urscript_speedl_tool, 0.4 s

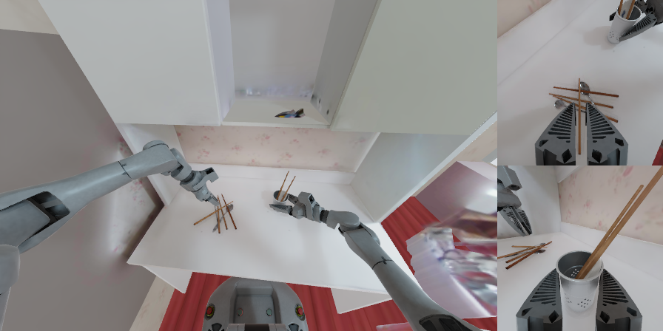R 156 643 491, -68 37 64, 68 0 73, 100. L -175 603 449, 29 94 19, 55 0 -83, 25. Base. Camera 699, -1 63 78, 100 1 0

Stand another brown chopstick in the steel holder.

speedl(in_tool([-0.001, 0.000, -0.001, 0.00, 0.00, 0.00]), a=5) # right
rq_move(52) # right
speedl(in_tool([0.001, -0.004, 0.022, 0.00, 0.00, 0.00]), a=5) # left
rq_move(199) # left
set_base([0.000, 0.000, 0.000])
